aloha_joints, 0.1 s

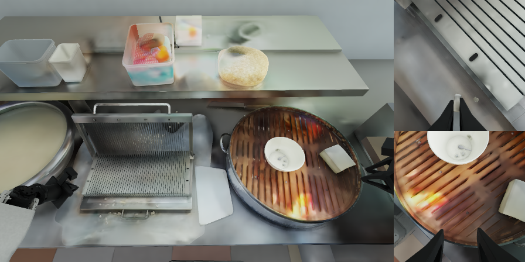R joints -24 -108 59 122 -65 -19 20, 379 -437 314, 36 36 -86, 70 -71 -1, 35. L joints -23 42 14 -87 -7 19 48, 419 559 64, 46 -19 -87, -64 -75 -17, 6. Torso joints -135. Base. Camera 161 59 849, 57 0 -82, 1 -100 0
[-0.403, 0.729, 0.238, -1.518, -0.129, 0.330, 0.845, 0.07, -0.415, -1.882, 1.034, 2.126, -1.133, -0.327, 0.349, 0.39, -0.135, 0.000, 0.000, 0.000]

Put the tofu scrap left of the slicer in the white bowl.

[-0.470, 0.751, 0.261, -1.601, -0.129, 0.350, 0.877, 0.04, -0.415, -1.882, 1.034, 2.126, -1.133, -0.327, 0.349, 0.39, -0.135, 0.000, 0.000, 0.000]
